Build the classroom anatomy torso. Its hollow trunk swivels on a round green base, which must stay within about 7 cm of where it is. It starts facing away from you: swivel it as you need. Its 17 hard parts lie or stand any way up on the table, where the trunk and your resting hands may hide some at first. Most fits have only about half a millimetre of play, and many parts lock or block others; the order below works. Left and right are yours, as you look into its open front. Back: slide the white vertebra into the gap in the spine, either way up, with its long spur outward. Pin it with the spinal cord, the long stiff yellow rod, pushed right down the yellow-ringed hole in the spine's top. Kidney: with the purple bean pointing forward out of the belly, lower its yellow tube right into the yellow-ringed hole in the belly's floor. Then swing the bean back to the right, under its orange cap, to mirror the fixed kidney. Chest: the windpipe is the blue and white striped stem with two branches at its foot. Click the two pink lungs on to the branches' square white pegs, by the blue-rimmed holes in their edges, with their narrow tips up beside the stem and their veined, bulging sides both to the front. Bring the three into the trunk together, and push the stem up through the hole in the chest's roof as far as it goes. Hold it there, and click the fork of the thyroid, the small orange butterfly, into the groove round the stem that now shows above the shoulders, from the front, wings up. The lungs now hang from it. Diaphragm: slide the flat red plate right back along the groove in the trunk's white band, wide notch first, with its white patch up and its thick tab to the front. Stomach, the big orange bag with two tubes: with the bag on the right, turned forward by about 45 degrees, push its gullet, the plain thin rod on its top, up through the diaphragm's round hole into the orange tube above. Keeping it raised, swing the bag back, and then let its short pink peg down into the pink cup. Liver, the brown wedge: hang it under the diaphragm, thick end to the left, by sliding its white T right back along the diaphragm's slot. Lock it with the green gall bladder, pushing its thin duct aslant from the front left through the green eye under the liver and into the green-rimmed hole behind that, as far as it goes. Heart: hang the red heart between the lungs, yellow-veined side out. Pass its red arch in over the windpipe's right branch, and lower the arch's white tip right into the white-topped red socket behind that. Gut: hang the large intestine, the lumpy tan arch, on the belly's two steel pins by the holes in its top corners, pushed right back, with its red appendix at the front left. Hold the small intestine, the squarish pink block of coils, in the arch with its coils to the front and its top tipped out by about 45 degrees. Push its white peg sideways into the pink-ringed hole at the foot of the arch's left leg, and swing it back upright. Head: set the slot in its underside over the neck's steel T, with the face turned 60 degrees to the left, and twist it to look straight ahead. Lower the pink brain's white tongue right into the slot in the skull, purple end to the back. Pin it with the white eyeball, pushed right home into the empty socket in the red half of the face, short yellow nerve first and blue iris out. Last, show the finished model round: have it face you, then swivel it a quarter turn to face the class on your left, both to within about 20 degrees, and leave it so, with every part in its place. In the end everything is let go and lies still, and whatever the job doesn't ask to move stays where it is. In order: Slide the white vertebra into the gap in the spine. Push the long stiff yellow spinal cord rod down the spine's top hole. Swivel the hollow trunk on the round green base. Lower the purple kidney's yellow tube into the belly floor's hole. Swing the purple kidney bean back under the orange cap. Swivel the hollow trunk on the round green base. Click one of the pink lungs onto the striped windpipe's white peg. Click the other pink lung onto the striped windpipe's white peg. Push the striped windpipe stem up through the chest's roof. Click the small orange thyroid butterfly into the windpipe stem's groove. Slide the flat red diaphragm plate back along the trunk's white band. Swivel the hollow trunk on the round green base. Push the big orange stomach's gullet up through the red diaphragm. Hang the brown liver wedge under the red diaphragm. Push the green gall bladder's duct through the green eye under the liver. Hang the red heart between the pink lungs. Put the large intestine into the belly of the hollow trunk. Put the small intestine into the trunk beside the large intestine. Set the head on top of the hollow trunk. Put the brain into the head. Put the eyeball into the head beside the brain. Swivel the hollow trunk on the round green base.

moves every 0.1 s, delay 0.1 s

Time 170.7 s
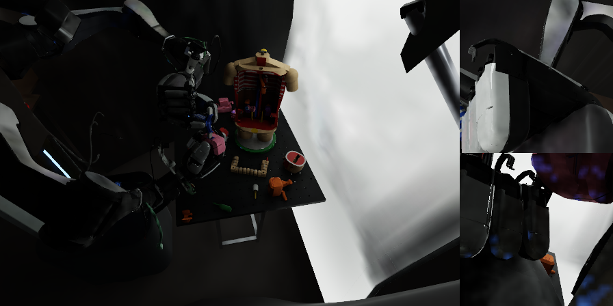C549 R486608354572444459439477424041 L485593357552556436434479428017

hold
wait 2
L499501499
L499503499
L499504499
